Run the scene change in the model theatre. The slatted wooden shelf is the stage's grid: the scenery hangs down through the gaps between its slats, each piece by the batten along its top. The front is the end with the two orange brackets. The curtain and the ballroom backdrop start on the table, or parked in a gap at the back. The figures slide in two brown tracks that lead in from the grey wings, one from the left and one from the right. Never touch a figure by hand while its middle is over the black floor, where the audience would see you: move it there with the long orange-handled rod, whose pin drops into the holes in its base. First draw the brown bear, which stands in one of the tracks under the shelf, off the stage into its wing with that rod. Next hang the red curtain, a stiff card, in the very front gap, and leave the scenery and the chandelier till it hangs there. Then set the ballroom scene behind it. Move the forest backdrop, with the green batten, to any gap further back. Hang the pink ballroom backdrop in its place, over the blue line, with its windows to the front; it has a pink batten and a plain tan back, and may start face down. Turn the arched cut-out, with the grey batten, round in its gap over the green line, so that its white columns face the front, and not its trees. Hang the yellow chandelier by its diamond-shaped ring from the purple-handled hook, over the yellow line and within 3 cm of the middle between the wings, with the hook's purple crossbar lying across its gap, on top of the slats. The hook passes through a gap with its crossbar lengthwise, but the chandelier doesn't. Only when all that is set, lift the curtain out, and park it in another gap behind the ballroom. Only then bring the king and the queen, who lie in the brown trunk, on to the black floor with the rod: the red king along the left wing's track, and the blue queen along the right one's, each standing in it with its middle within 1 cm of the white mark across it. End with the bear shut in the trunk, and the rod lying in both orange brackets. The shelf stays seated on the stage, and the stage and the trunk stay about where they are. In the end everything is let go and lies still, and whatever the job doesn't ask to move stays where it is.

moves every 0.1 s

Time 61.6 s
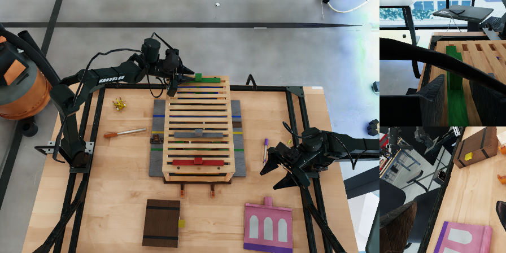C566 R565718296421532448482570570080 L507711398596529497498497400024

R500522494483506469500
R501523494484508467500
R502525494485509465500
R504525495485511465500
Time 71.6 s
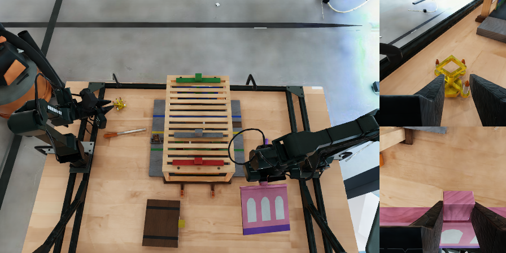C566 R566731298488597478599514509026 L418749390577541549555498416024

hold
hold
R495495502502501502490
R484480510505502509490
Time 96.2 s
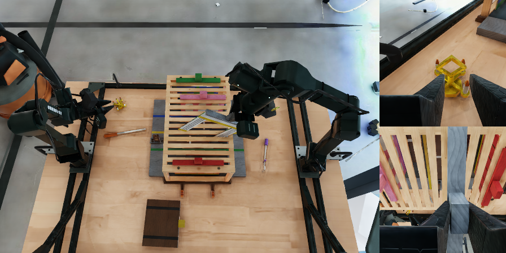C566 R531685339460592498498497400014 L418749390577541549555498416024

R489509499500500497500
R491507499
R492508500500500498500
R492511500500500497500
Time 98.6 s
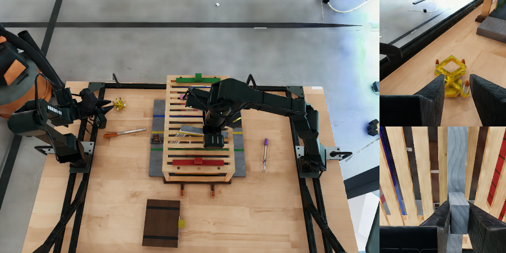C566 R515709339481598498498497400014 L418749390577541549555498416024

R497507500
R497506500
R498505500
R498505500
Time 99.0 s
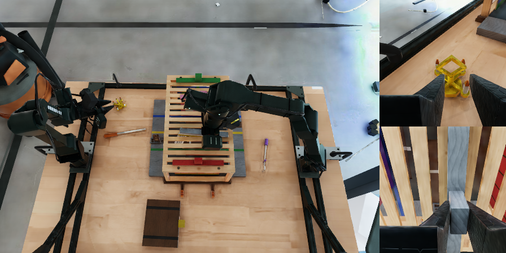C566 R514711339482598498497497400014 L418749390577541549555498416024

R499505500
R499505500
R498504500
R498503500
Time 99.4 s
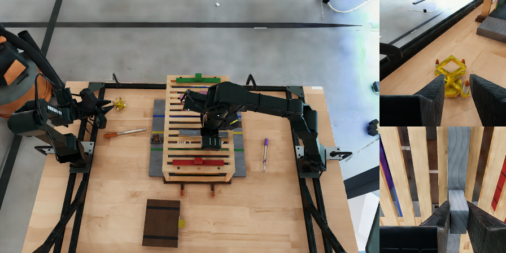C566 R513712339482598498497497400014 L418749390577541549555498416024

R499504500
R499504499
R499505500
R498504500
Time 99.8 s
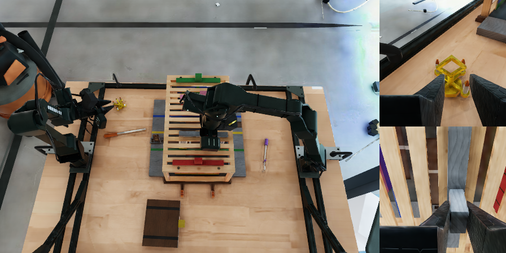C566 R512714339482598498497497400014 L418749390577541549555498416024

R498504500
R499504500
R498504500
R499504500500500500514
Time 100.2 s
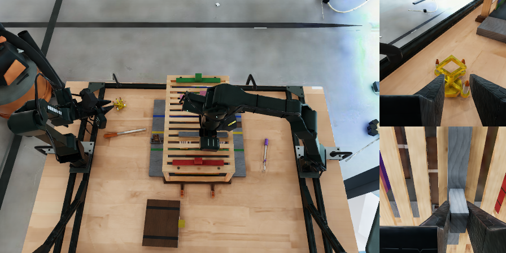C566 R512715339481598498497497400016 L418749390577541549555498416024

R500503500500500500510
R500502499500500499506
hold
hold
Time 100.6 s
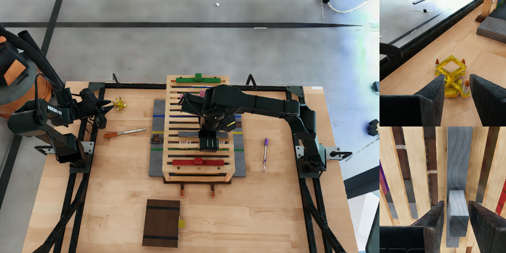C566 R512715339482598498497497400024 L418749390577541549555498416024

hold
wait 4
R502494500
R503488500
R503484500
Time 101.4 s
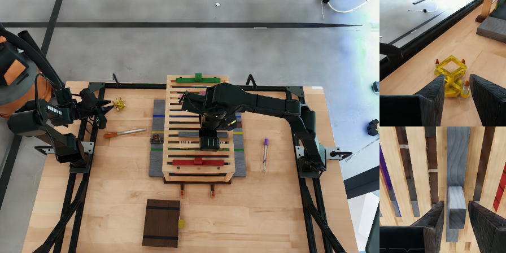C566 R512712339482598498497497400024 L418749390577541549555498416024

R503485500
R502489500
R501495500
hold
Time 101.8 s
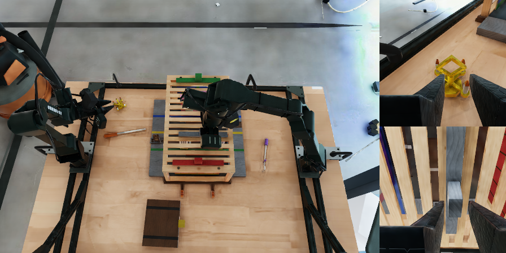C566 R513709339482598498497497400024 L418749390577541549555498416024

hold
hold
L502501503500500500528
L504503506500499500528
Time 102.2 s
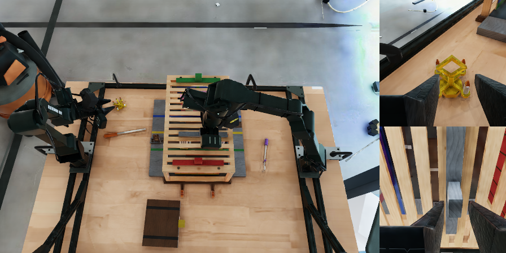C566 R513709339482598498497497400024 L419750390577541549555498416041

L506503508500499500517
L507504507
L505503504
L504502503
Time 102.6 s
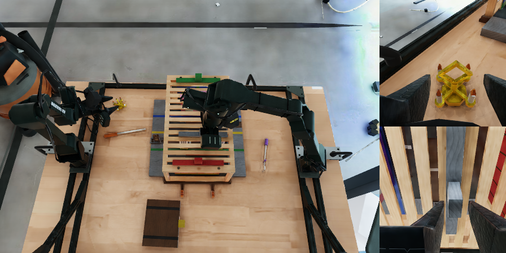C566 R513709339482598498497497400024 L421751393576542550555498417051

L504502504500499500500
L506503504
L505502503
L504503502
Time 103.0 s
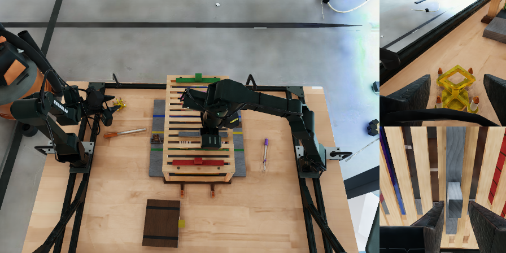C566 R513709339482598498497497400024 L423752394576542550556498417051

L503502503
L504502503
L504501503
L504502502
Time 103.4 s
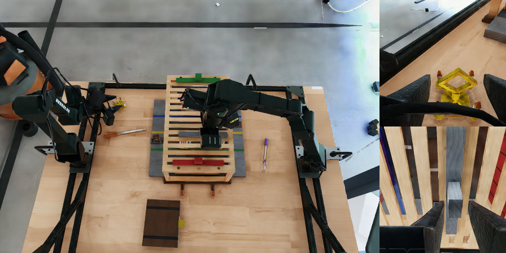C566 R513709339482598498497497400024 L424753395576542550556498417051

L502501503
L501501502501500500495
L500501500501500499495
L500500500500500500490
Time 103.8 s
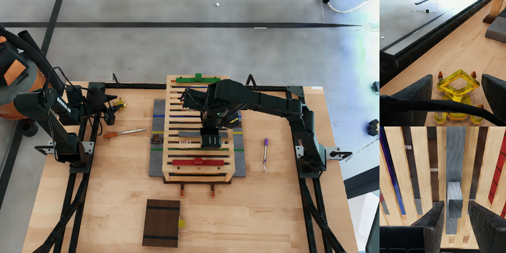C566 R513709339482598498497497400024 L425753396576541551556498417046

L500500499499500500490
L500500500500500500490
L500500500500500500490
L500500499500500500490
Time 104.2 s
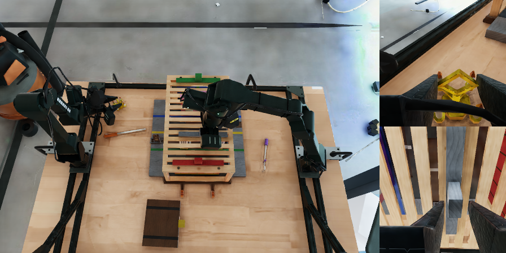C566 R513709339482598498497497400024 L425753395576541551556498417037

L500500500500500500495
L500501499500500500495
L500494500500500500495
L500488500500500500505
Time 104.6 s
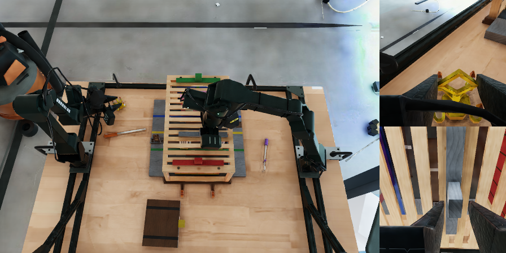C566 R513709339482598498497497400024 L425752395576541550556498417037

L500491500
L500497501
hold
hold
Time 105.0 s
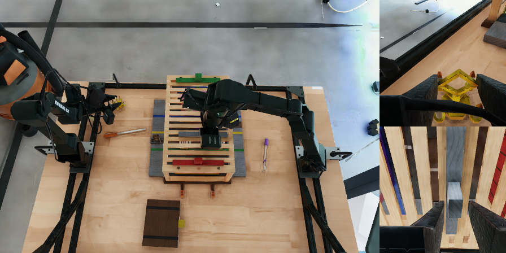C566 R513709339482598498497497400024 L425750395576541550556498417037

hold
L504498500500502500500
L517496496499506499500
L535494491499512498500
L549491484499517497500
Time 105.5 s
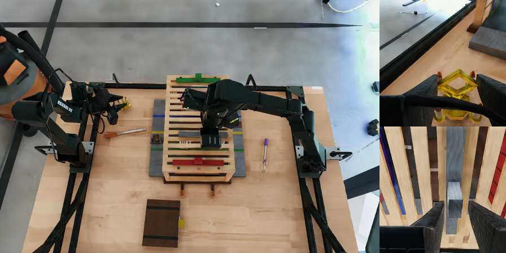C566 R513709339482598498497497400024 L434748393582540541546496411037

L558489477498520497500
L560488470497522497500
L558488465497522497500
L550489463497519497500
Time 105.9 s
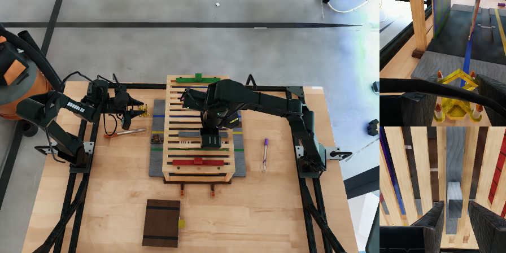C566 R513709339482598498497497400024 L457744380591538514518491402037

L539491467498515498500
L523494479499509499500
L509497492500504499500
L502499499
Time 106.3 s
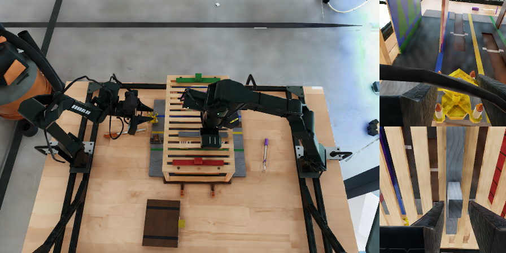C566 R513709339482598498497497400024 L465742373593537503507489401037

hold
hold
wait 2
L505499498501500501500
L518497493502502502500
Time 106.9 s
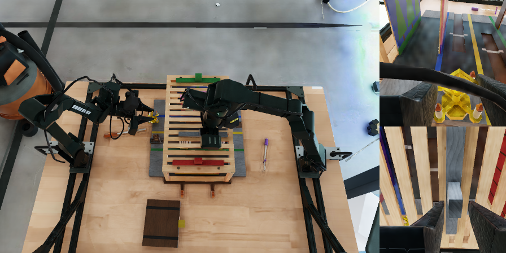C566 R513709339482598498497497400024 L466742372593537502506490401037

L534493486503504503500
L545489478504505502500
L546488471504505502500
L539489471504504501500
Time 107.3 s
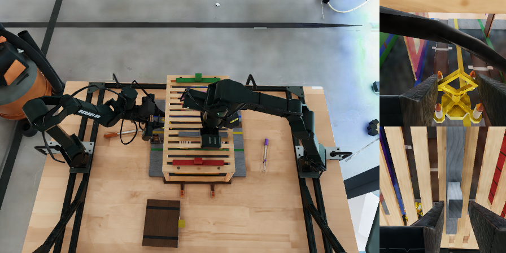C566 R513709339482598498497497400024 L482739362591541498500496400037

L526492479503503500500
L511496492
L502499498
hold
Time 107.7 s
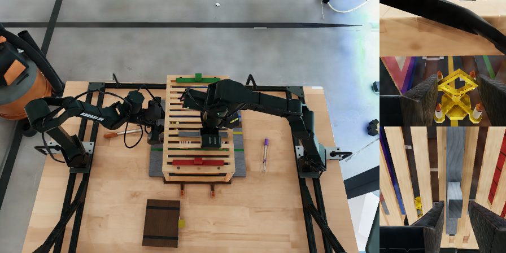C566 R513709339482598498497497400024 L487738359591541497498498400037

hold
hold
R502499501500498501500
R509496502499495501500
R519493501498490501500
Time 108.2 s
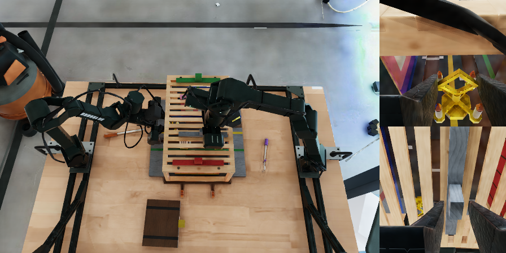C566 R515708339481598497502497400024 L487738359591541497498498400037

R529490501498485502500
R536490500498481503500
R540491498498479504500
R542493496498479505500
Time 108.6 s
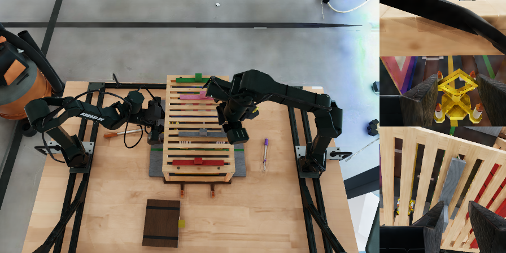C566 R530704339478597488527494404024 L487738359591541497498498400037

R542496494498480506500
R539499493499481507500
R534501493499483506500
R526502493499487505500
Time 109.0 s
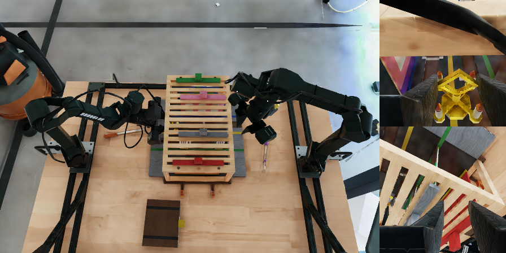C566 R544702335473594480551496414024 L487738359591541497498498400037

R515502495500492503500
R506501498500497502500
hold
hold
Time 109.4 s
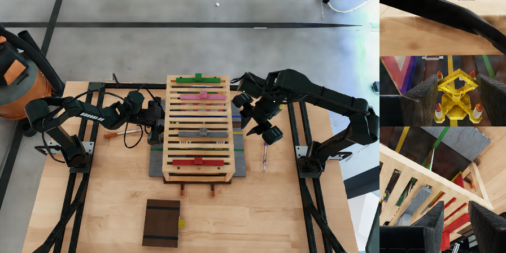C566 R547703335472594479554497416024 L487738359591541497498498400037

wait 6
R500501501
R501505503500498499500
R502510508501496498500
R503515512502494498500
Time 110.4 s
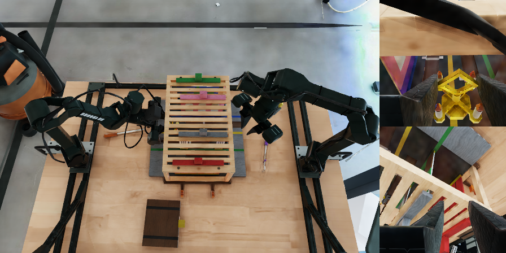C566 R548705336474594478557497418024 L487738359591541497498498400037

R505520515502493498500
R507525517501491497500
R510528518501490496500
R512530520500489497500
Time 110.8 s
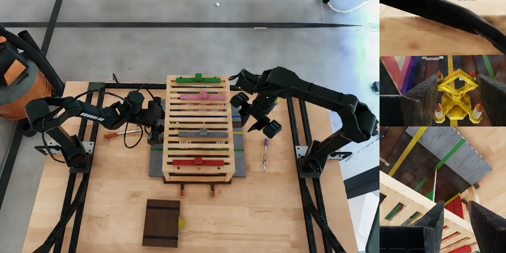C566 R551715343480595477567496426024 L487738359591541497498498400037

R515533520499488497500
R518534520499487498500
R521534519498486498500
R523534517497486499500
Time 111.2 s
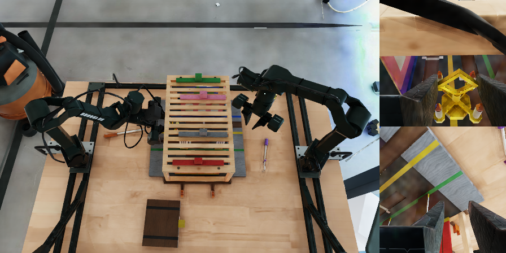C566 R559728350487595471579492439024 L487738359591541497498498400037

R525534514497485500500
R526533511496486501500
R527531507495487501500
R527529504494487502500
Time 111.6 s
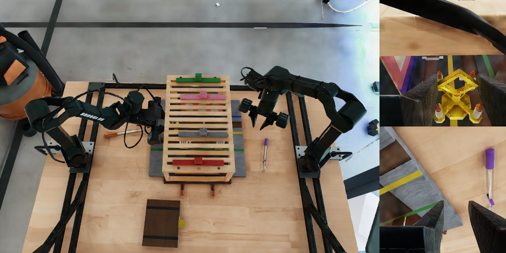C566 R570741354491593464589491455024 L487738359591541497498498400037

R526526502494488503500
R525524500495489504500
R523521498495490504500
R520518496495491504500
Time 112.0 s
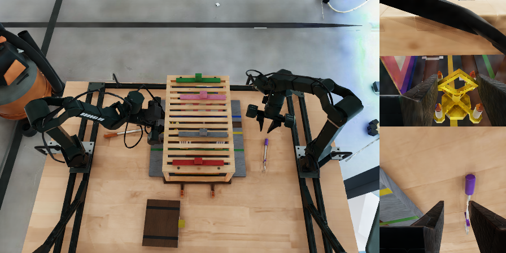C566 R579749354492590457595493468024 L487738359591541497498498400037

R517515496496493504500
R514512496497494503500
R510508496497496502500
R506505497498497502500
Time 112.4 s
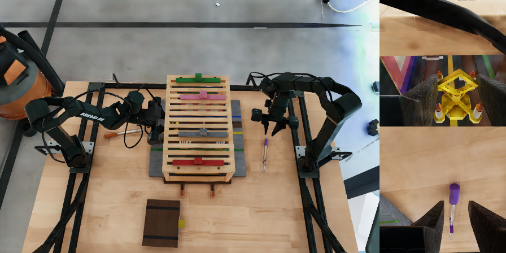C566 R585753352491587452597497477024 L487738359591541497498498400037

R502502499
hold
hold
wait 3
R499504498
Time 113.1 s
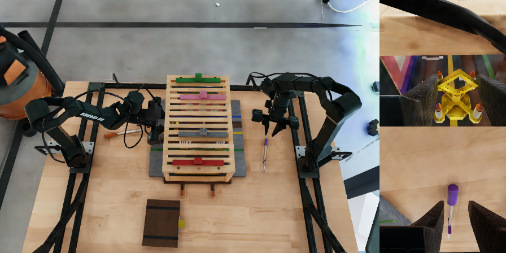C566 R585754352491587451597498478024 L487738359591541497498498400037

R498507495
R498508494
R498507494
R499506496500501500500
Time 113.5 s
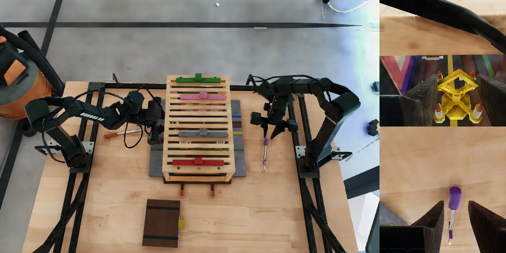C566 R584757350491587451597498478024 L487738359591541497498498400037

R499505497
R499506497
R500506496
R500504497
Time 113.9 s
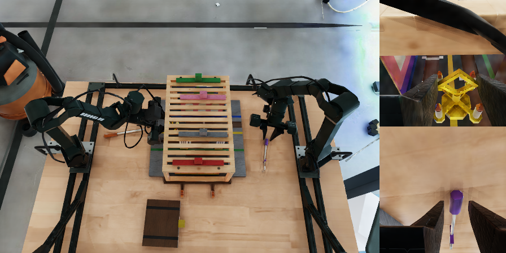C566 R584759349491587452597498477024 L487738359591541497498498400037

R500503498
R500504498
R500504497
R499504498
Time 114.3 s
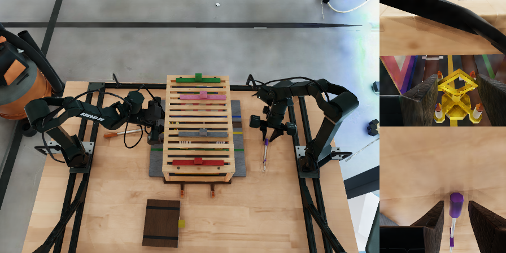C566 R584760348491587452597498477024 L487738359591541497498498400037

R500503498
R500502499500500500476
R500501499500500499476
R500500500500500500487
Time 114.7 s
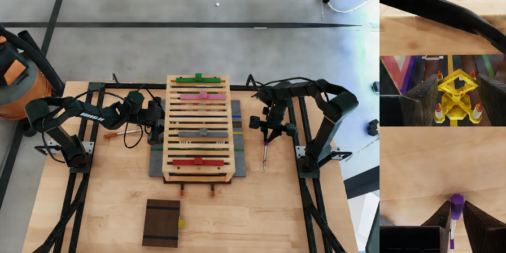C566 R583761347491587452597498477012 L487738359591541497498498400037

R500500500500500500489
R500500500500500500489
R500500499500500500489
R501494500
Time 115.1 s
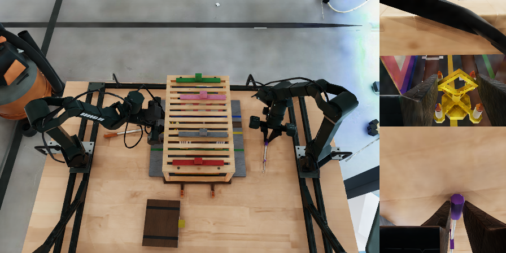C566 R583760347491587452597497477012 L487738359591541497498498400037

R500488500
R500491501
R500497500
hold
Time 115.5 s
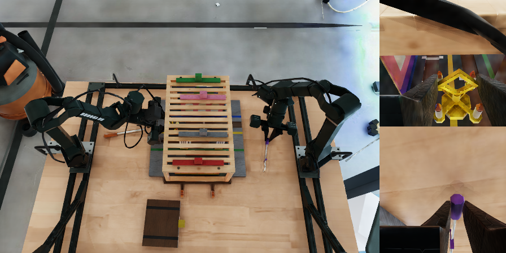C566 R583758347491587451597497477012 L487738359591541497498498400037

hold
R493495508504498503490
R476482528516492513490
R455457550530484524490
R439426562543477532490
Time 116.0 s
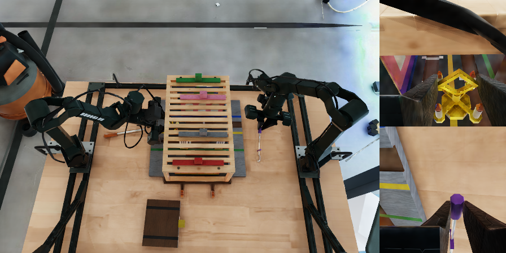C566 R575751358481593468598516488012 L487738359591541497498498400037

R435394558551474535490
R442370541554475535490
R458363520550478532490
R476381502541483525490
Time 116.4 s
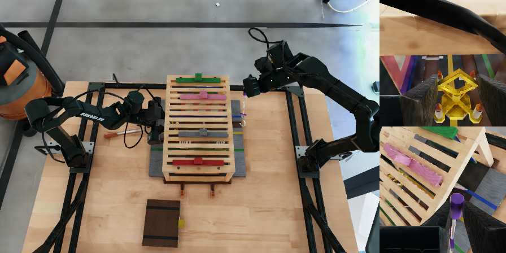C566 R551699377438574524573545551013 L487738359591541497498498400037

R491423495526490515490
R497467496511496506490
R500493499
hold
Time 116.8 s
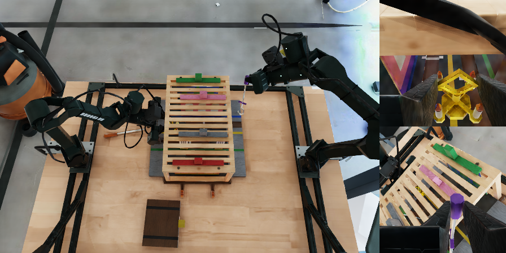C566 R550685376430564531566542563013 L487738359591541497498498400037

hold
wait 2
R492498501502497501490
R471495501508490501490
R444491498515480502490
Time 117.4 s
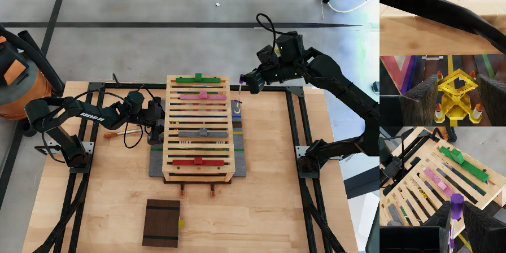C566 R545684376428562530562540567013 L487738359591541497498498400037

R420489489521473503490
R406491479524469505490
R404494467525469507490
R412498460523472508490
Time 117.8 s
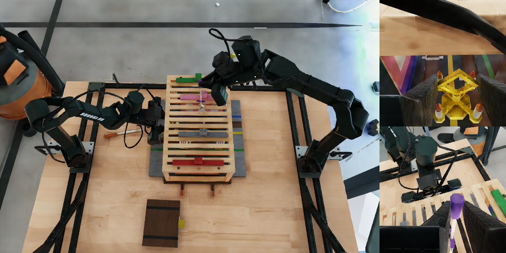C566 R506682368414549513522513597013 L487738359591541497498498400037

R429500460518478507490
R456501472512486505490
R482501489505495502490
R497499498
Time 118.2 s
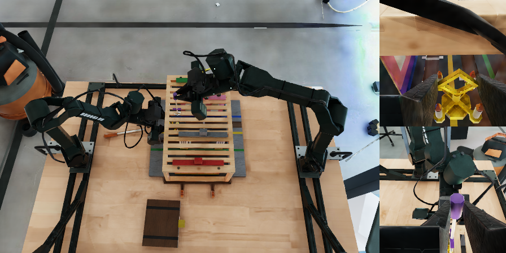C566 R490683359410543504504500600013 L487738359591541497498498400037

hold
hold
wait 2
R501506500499500501490
R501511500
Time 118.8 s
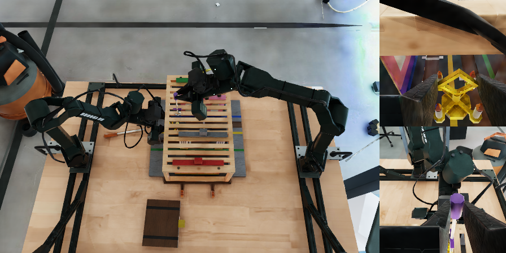C566 R490683359410543504505500600013 L487738359591541497498498400037

R501511500
R501509500
R500511500
R500515501
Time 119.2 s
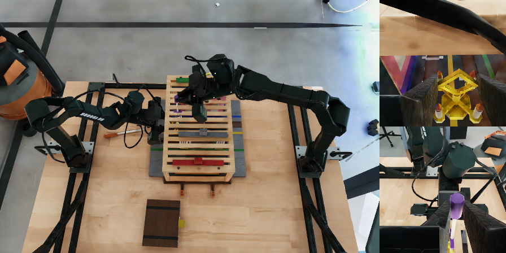C566 R490688359410543504505501600013 L487738359591541497498498400037

R500516500
R500516500
R500514500
R500509500
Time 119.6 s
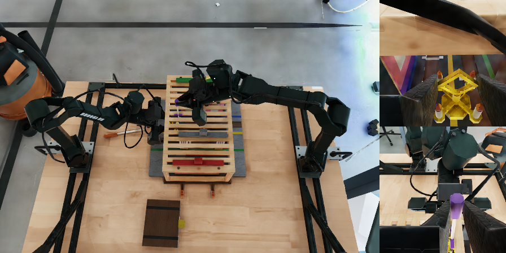C566 R490694359410543504505501600013 L487738359591541497498498400037

R500509500
R500513500
R500516500
R500515501
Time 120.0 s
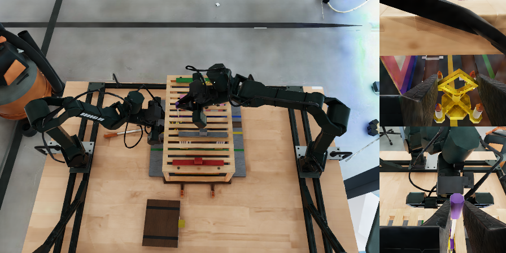C566 R491699359410543504505501600013 L487738359591541497498498400037

R500514501
R500513501
R500511500
R500510500
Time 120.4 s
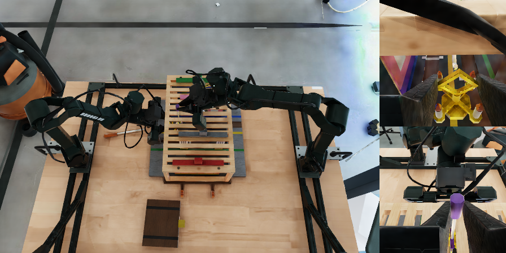C566 R491703359410543504505501600013 L487738359591541497498498400037

R500506500
R500503500
R496500500
R493500501
